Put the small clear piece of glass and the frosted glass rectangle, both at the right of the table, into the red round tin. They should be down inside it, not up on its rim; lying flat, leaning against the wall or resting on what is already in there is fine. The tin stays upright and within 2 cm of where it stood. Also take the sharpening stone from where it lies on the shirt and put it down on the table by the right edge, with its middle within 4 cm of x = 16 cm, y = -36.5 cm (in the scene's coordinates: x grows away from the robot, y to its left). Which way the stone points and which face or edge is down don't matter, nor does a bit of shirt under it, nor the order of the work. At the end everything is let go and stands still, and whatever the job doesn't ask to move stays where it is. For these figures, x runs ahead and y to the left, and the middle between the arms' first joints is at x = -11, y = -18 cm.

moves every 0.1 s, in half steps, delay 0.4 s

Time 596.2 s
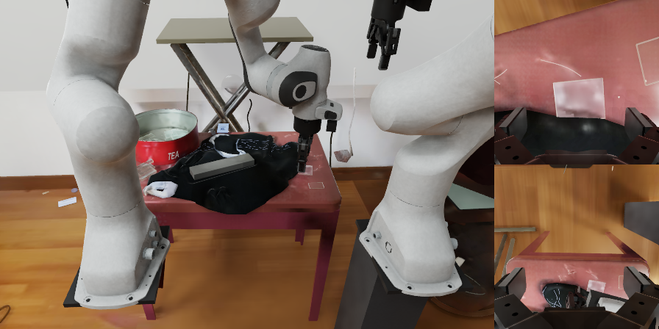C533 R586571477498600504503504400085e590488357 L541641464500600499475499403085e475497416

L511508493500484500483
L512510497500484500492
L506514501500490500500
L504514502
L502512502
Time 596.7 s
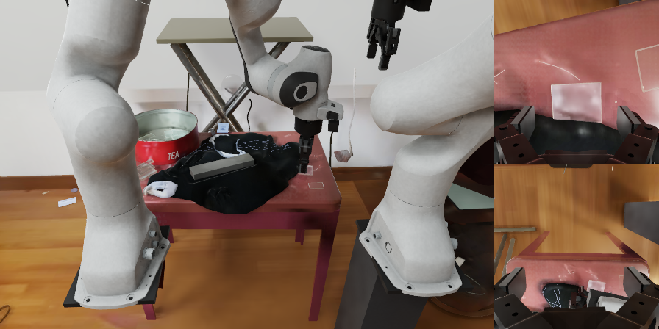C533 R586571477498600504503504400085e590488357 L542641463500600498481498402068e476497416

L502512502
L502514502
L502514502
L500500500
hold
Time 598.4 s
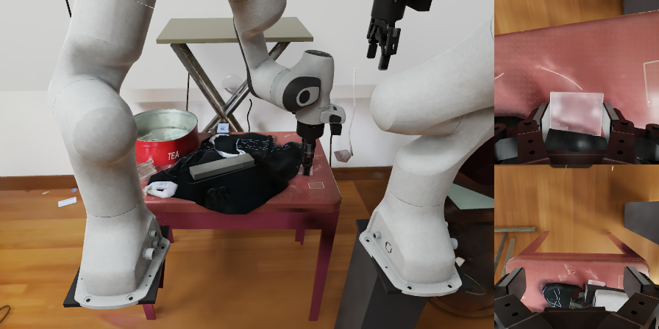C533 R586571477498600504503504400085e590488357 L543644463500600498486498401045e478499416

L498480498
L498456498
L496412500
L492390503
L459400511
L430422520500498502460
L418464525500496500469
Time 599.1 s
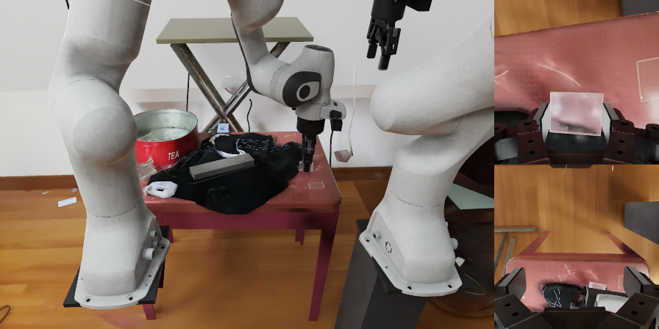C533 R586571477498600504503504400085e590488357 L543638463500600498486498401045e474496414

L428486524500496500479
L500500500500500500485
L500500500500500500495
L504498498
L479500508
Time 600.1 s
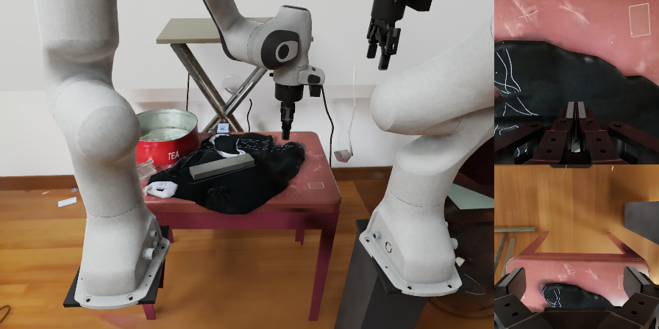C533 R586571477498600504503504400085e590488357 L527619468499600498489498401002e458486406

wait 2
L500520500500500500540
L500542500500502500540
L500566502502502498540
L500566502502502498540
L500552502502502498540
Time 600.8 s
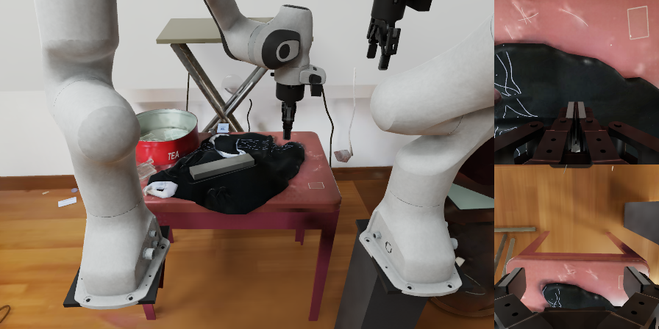C533 R586571477498600504503504400085e590488357 L528619468499600498489498401003e459486407

L502538502500502498540
L502522502500500498540
L502520502500500500535
L502518502502500500526
L502524500502502500517
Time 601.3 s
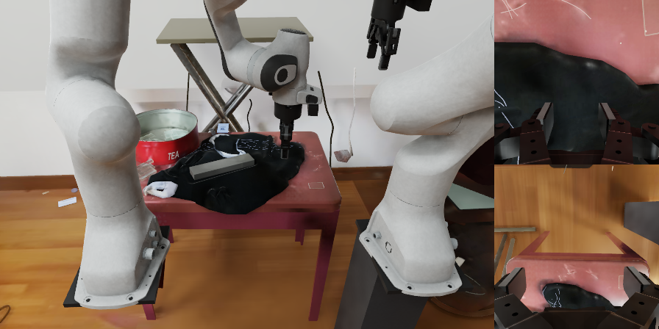C533 R586571477498600504503504400085e590488357 L527633468500600499488499401045e465490412

L500522500502502500508
L500516502
L500514502
L500516502
L500516502
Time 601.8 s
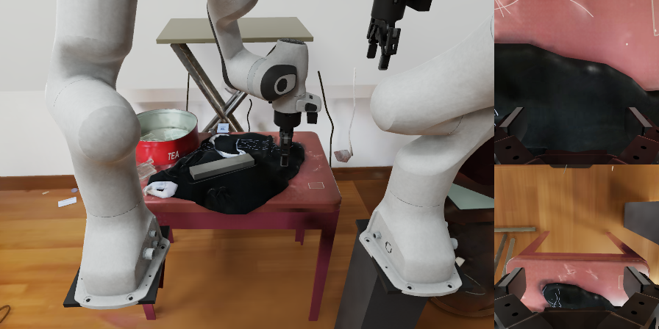C533 R586571477498600504503504400085e590488357 L528638468500600499487499401085e469493414

L502508502
hold
hold
hold
L500504500
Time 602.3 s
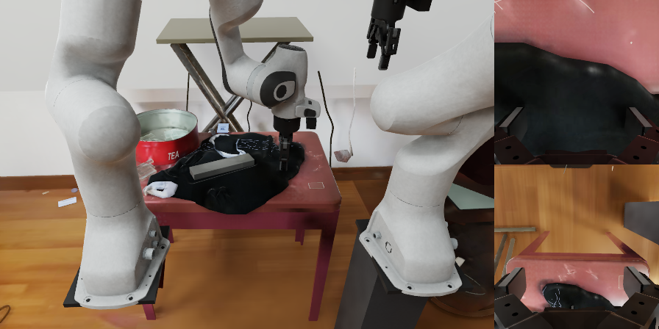C533 R586571477498600504503504400085e590488357 L527642468500600499487499401085e470494415

L500508500
L500510502
L500510502
L502508502
L502508500
L502510502
L502510502
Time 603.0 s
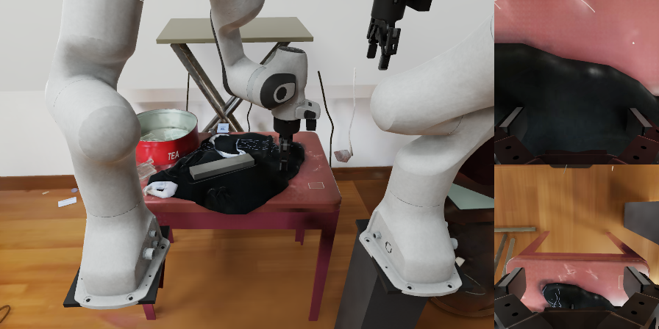C533 R586571477498600504503504400085e590488357 L527643468500600499487499401085e471495416

L502510502
L502508500
L502508500
L500500500
hold
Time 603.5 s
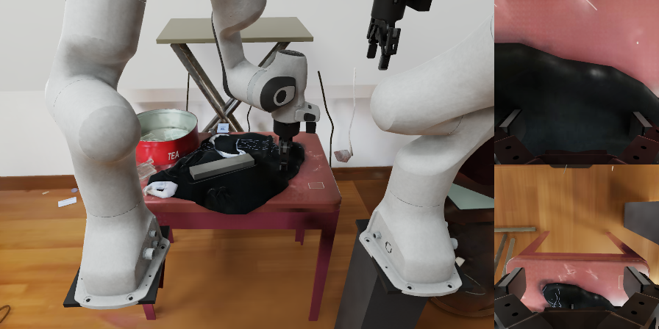C533 R586571477498600504503504400085e590488357 L527645468500600499487499401085e472496417

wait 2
L500498500
L500496500
L500494500498500500489
L500492498498500500489
L500492500500500500485
L500494498500500500493
L500496498500500500487
L500496498500500500492
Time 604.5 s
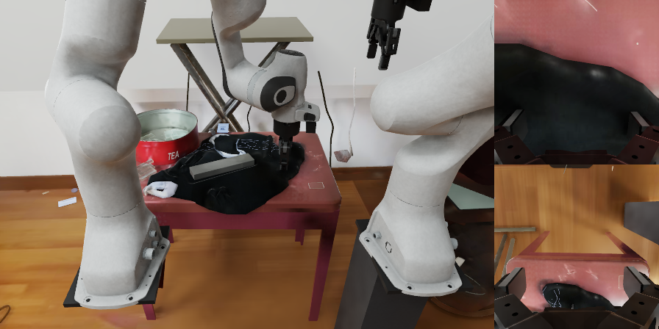C533 R586571477498600504503504400085e590488357 L527644468500600499487499401078e472496417

L498496498500500502486
L498498498500500502492
L500496500500500502483
L500500500500500500489
L498500500500500500475
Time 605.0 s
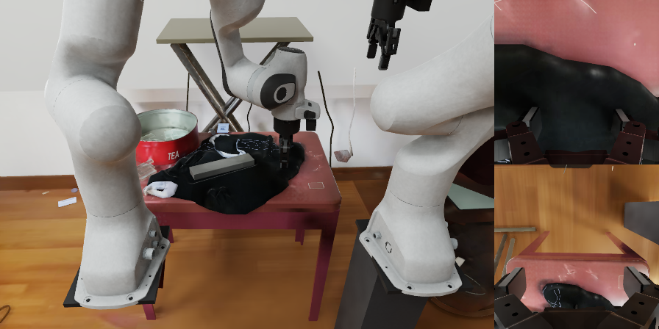C533 R586571477498600504503504400085e590488357 L528643468501600499487499401057e471495416

L498502498500500500484
L498502498500500502485
L498504500498500502495
L498504500
L498504500
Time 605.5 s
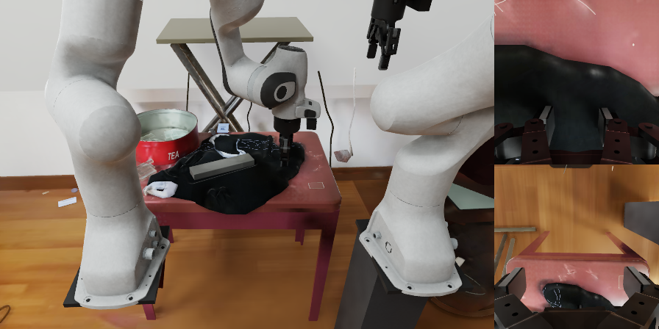C533 R586571477498600504503504400085e590488357 L528642468501600499487499401032e471495416

L498504500
L498504500
L498504500
L498504500
L494488501
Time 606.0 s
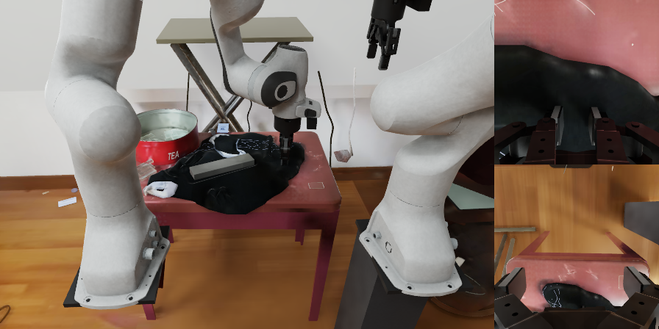C533 R586571477498600504503504400085e590488357 L528642468500600498487498401022e470494416

L490474501
L472476505500502500540
L463486508502504500540
L461502508500502500540
L475500507502502500540
L486500504500502498540
L490506501500502498532
L490510503500502500523
L494510503502500500514
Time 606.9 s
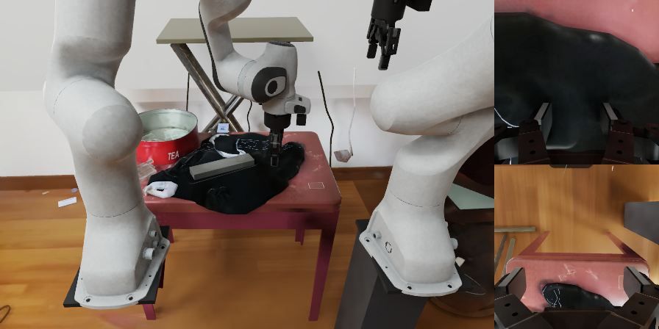C533 R586571477498600504503504400085e590488357 L520640470500600498485498401048e467492415

L496508502502500500505
L492508503
L492506505
L498502504
hold
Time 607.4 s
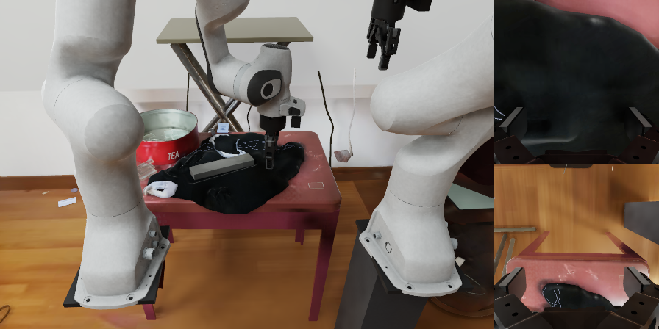C533 R586571477498600504503504400085e590488357 L517642470500600498484498401084e466492416

hold
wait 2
L500502500
L500506500
L500508500
L500508500
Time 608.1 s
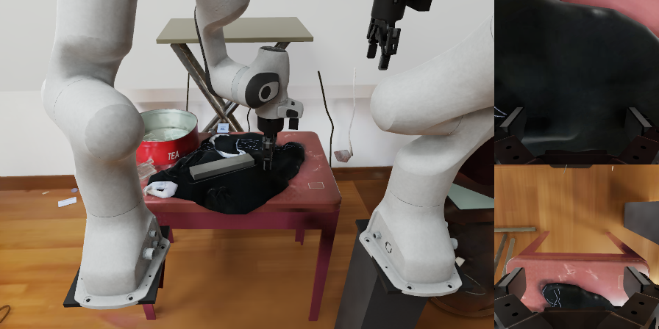C533 R586571477498600504503504400085e590488357 L516643470500600499484499401084e467493417

L502506500
L502506502
L502508502
L500508500
L500500500
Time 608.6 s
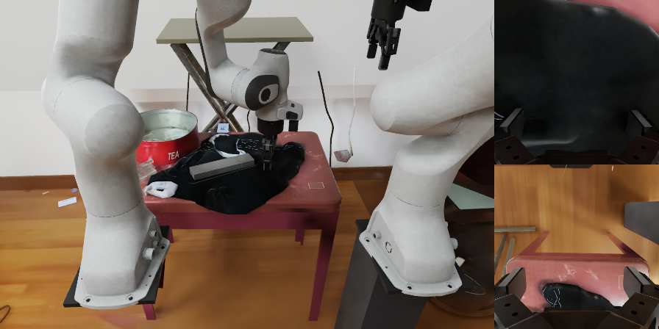C533 R586571477498600504503504400085e590488357 L516645470500600499484499401084e467493417

hold
L500498500
hold
L500496500
L500496498
L500492498500500500490
L498492498498500500490
L498490498498500500485
L498494500500500500492
L502492500500500500486
L500494496500500500492
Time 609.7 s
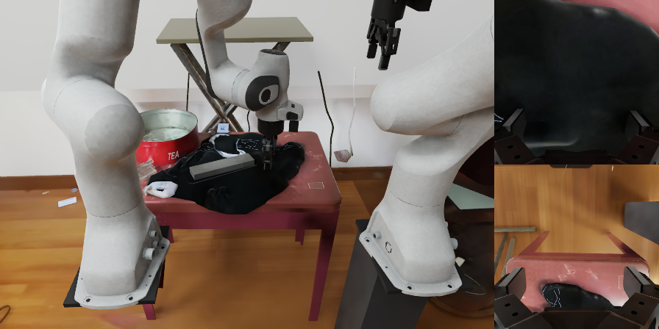C533 R586571477498600504503504400085e590488357 L516645470500600499484499401081e468494418

L498494498500500500487
L498496498500500500493
L500496500500500500481
L498496498498500500486
L498498498498500500472
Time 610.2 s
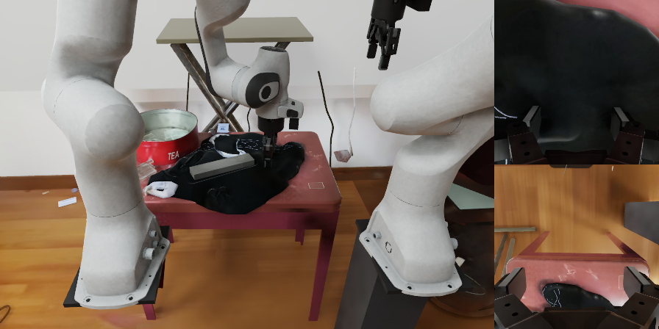C533 R586571477498600504503504400085e590488357 L516643470500600499484499401058e467493417

L498500498500500500480
L498500496500500500485
L498500496500500500485
L500500496500500502485
hold
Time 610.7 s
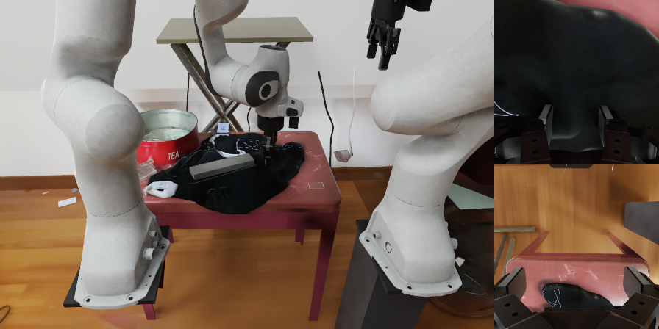C533 R586571477498600504503504400085e590488357 L516642471500600499484499401037e466492417

hold
hold
hold
hold
L498488500
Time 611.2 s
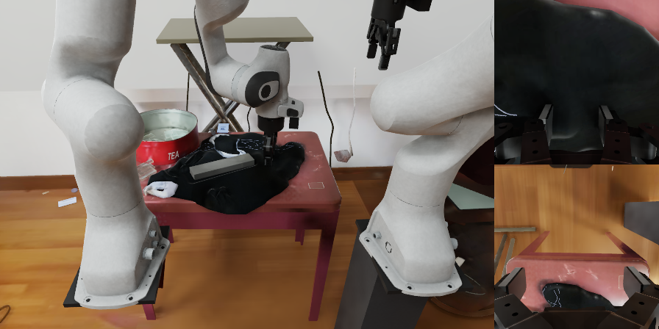C533 R586571477498600504503504400085e590488357 L516642470500600499484499401037e466492416

L498476500
L500464502
L502460504
L502478502
L502492502
L500502502
L503500506
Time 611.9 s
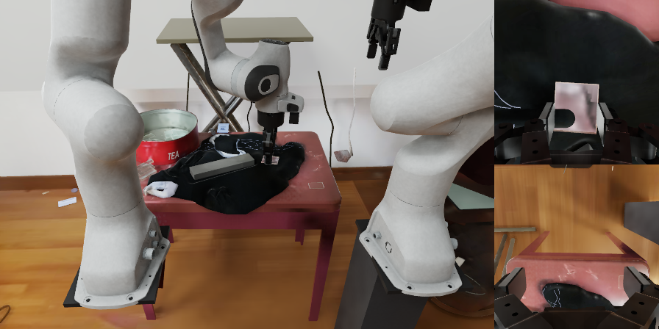C533 R586571477498600504503504400085e590488357 L516638470500600499484499401037e464490414

L503498506
L505498506
hold
hold
hold
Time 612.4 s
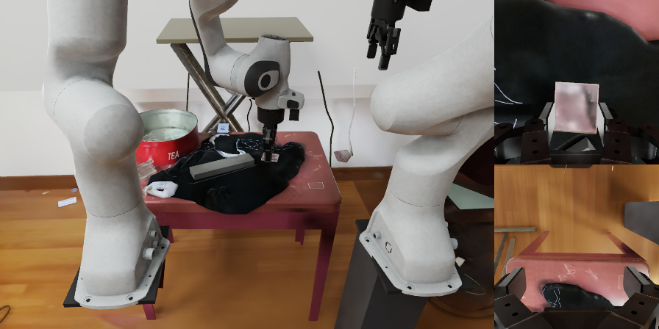C533 R586571477498600504503504400085e590488357 L516636470499600499484498401037e462489413

hold
L500474500
L498450500
L474418505
L451408512
L432440518498498500490
L430476520498494500490
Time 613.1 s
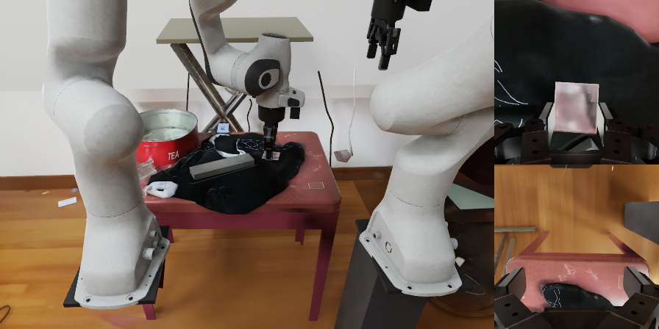C533 R586571477498600504503504400085e590488357 L517633471500600499484499401037e461488412

L434500518498494500490
L459496511
L457490513500498498490
L445496514500496500490
L426500520500494500490
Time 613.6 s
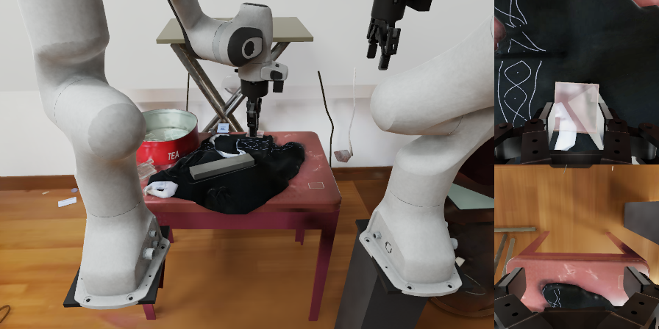C533 R586571477498600504503504400085e590488357 L503619475499600498487498401037e448482403

L449498514
L457496511
L449498516500498500490
L426498522500494500490
L449496514
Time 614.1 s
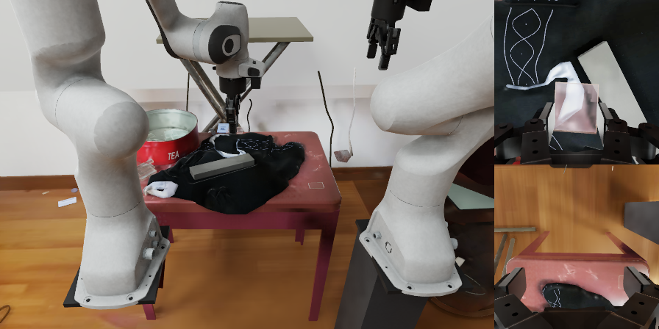C533 R586571477498600504503504400085e590488357 L489618480500600498492498400037e443481402

L459496511
L451498516500498500490
L426498522500494500490
L449496514
L459496511500498498490
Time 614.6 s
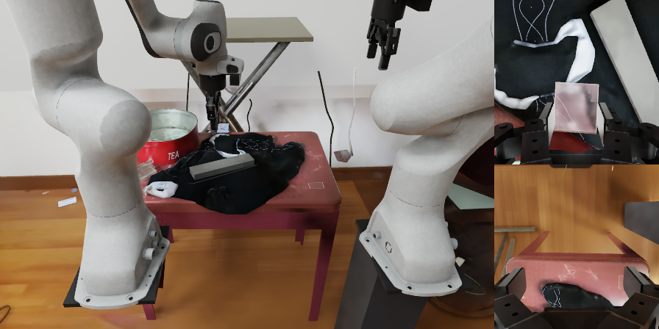C533 R586571477498600504503504400085e590488357 L475618484500600499494499400037e439481402

L451498514
L426498522500496500490
L451498516
L461498512500498500490
L451500516498496500490
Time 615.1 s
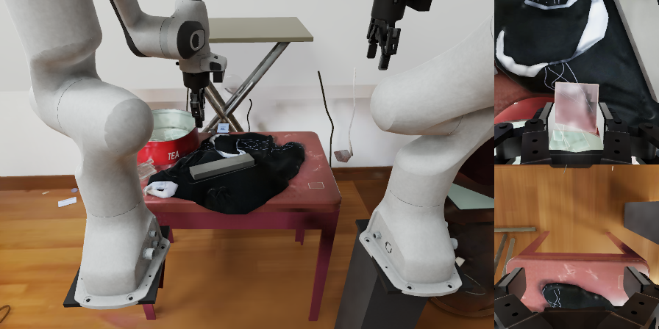C533 R586571477498600504503504400085e590488357 L462617488500600499498499400037e436481402

L426500522498494500490
L451500516
L463510514500498498490
L455522515
L434530524500496500490
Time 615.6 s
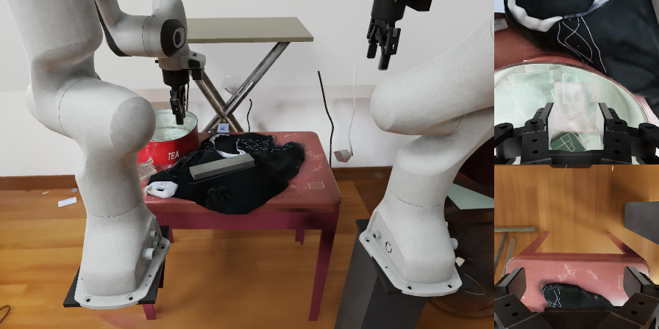C533 R586571477498600504503504400085e590488357 L449617493500600499502499400037e434481403

L457520515
L479530510
L483544508
L473556509
L479544510
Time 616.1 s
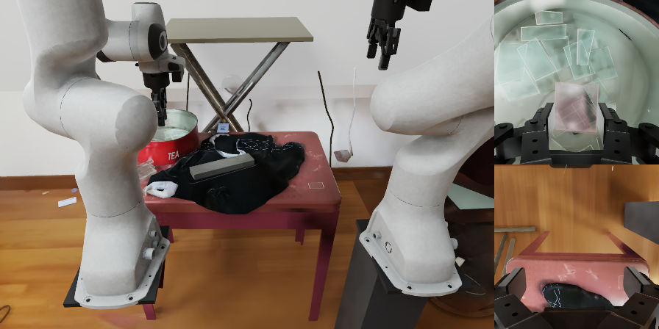C533 R586571477498600504503504400085e590488357 L432621498499600498506498400037e435483410

L493518507
L494516505
L494520503
L496526502
L498520502
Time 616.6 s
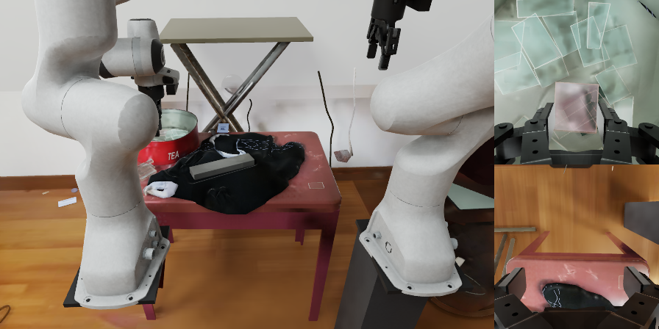C533 R586571477498600504503504400085e590488357 L426632500499600498506498400037e439487420

L498512502
L496512502
L496514502
L498514502
L500508502
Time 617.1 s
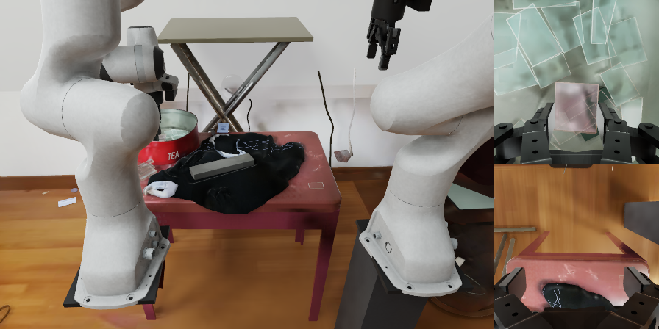C533 R586571477498600504503504400085e590488357 L425636500499600498506498400037e441489424

L500502502500500498514
L502500502500500498514
L502500500500500498514
L502500498500500498506
hold
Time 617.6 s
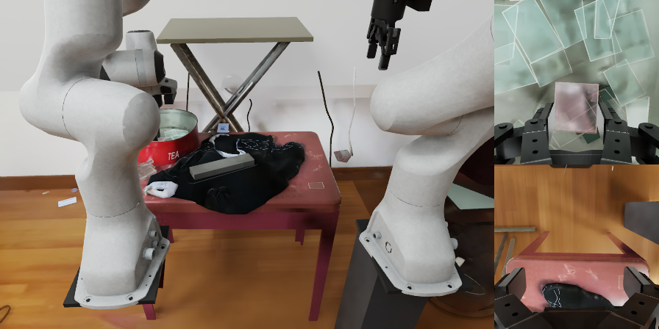C533 R586571477498600504503504400085e590488357 L424639501499600498506498400037e441490427

hold
hold
hold
hold
hold
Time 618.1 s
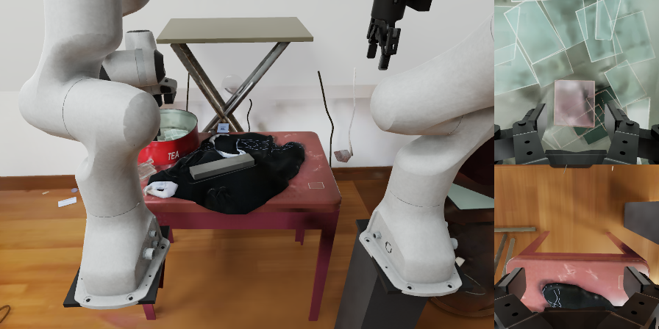C533 R586571477498600504503504400085e590488357 L424639501500600498506498400051e441490426

L502484500
L502468500
L504438498
L504422496
L506410495498500502494
L503410494498500502494
L502426496500500502494
L502442498
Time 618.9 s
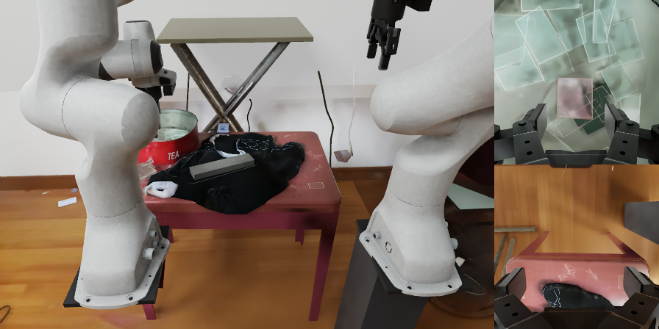C533 R586571477498600504503504400085e590488357 L425630501501600499505499400051e438487419

L500476498
L500494500
L500504500
hold
hold
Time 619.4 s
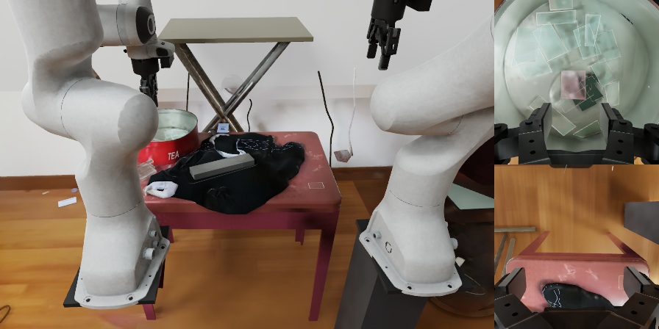C533 R586571477498600504503504400085e590488357 L426611500501600499505499400043e431481403

hold
L506504503e505502506
L533506508e512502513
L570510514500498504500e522504520
L609516518e533506526
L636522513503500506500e544508531
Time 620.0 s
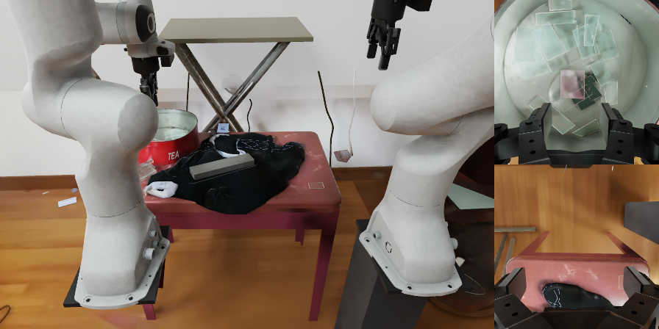C533 R586571477498600504503504400085e590488357 L426611500500600499505499400043e431481403

L659528502e552510530
L682532486504500504500e561514527
L698538468e571516524
L703542445e574520518
L702544421502500498500e574522512
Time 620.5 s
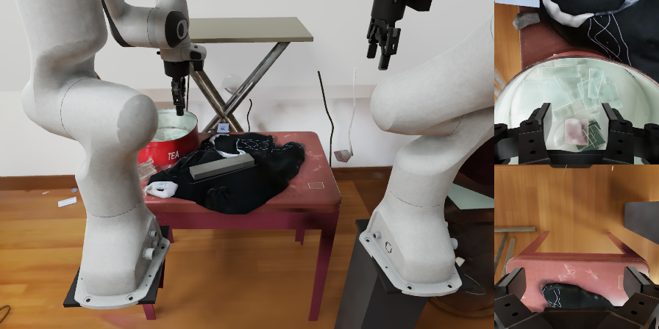C533 R586571477498600504503504400085e590488357 L452615502497600500505500400043e439483408

L696546399e571522502
L680548379500498496500e570522494
L658546369e567524490
L636540368498498496500e559522485
L611534375496498496500e548520482
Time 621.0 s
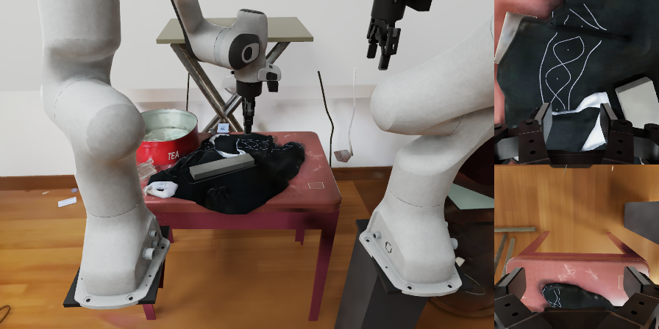C533 R586571477498600504503504400085e590488357 L505625487497600502504502400043e457487412

L581528394e541516485
L556522421498498498500e529512489
L531512454e515508494
L509504489e506502499
L499498506
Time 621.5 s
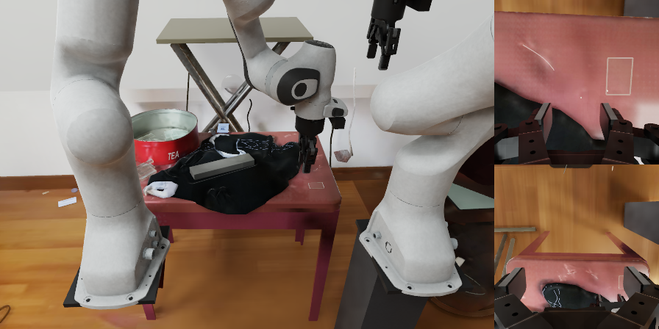C533 R586571477498600504503504400085e590488357 L542637452499600500505500400043e472493409

L498498504
hold
hold
hold
hold
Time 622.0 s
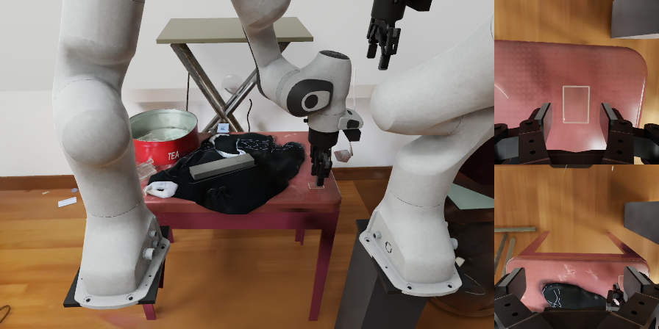C533 R586571477498600504503504400085e590488357 L548639444500600499506499400043e476494407

L500506500
L498514500
L500518500
L500514502
L502510502
L502512502
L502514502
L502510502500502498460
L502504502500502498460
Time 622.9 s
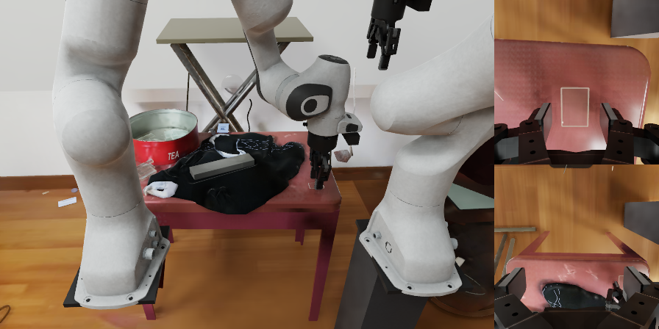C533 R586571477498600504503504400085e590488357 L547641443500600499506499400043e477495408

L500502500498500500461
L500502500498498500470
L500502500498500500476
L502502500500500500476
L502502500500500500476
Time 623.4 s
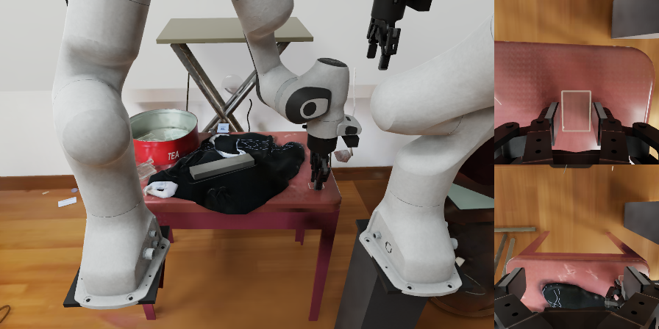C533 R586571477498600504503504400085e590488357 L548643444500600499505499400027e478496409

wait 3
L500476500
L500452500
L494410501
L486388502
L454402519500496500490
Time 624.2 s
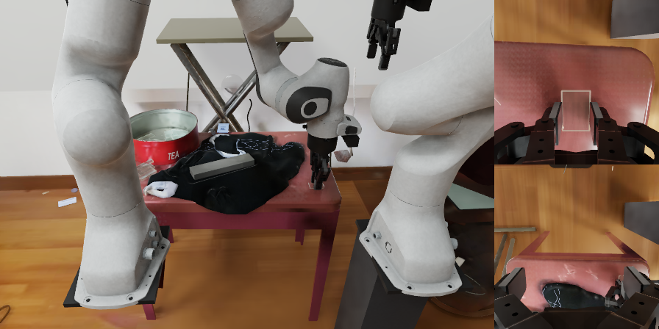C533 R586571477498600504503504400085e590488357 L548643444500600499505499400024e477495408

L426426537500492500490
L416468542500492500490
L429488532500494500490
L440498525500496500490
L458498519
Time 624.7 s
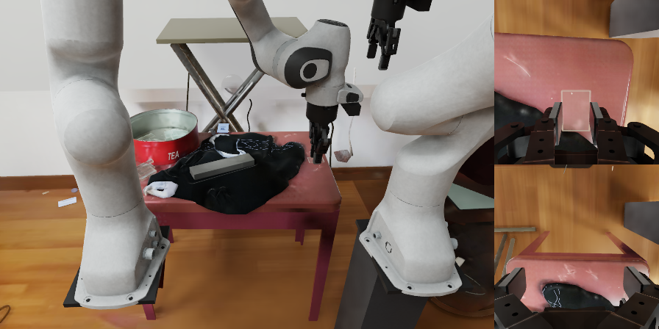C533 R586571477498600504503504400085e590488357 L543622446500600499508499400024e464487402

L454492523500496498490
L448494524500494500490
L433496534500494500490
L450496524
L456496521500496500490
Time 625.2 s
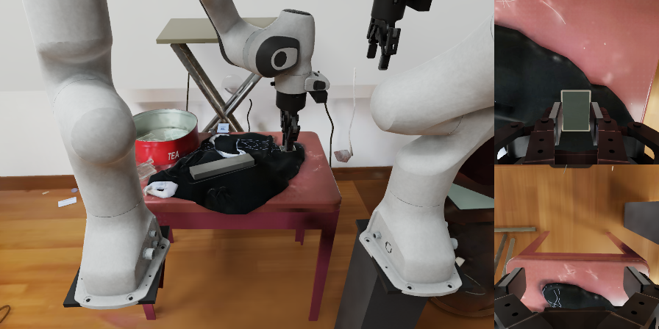C533 R586571477498600504503504400085e590488357 L527619455500600499513499401024e454483401

L450496524500494500490
L432494536500494500490
L450492524
L458496519502498500490
L450498522502496500490
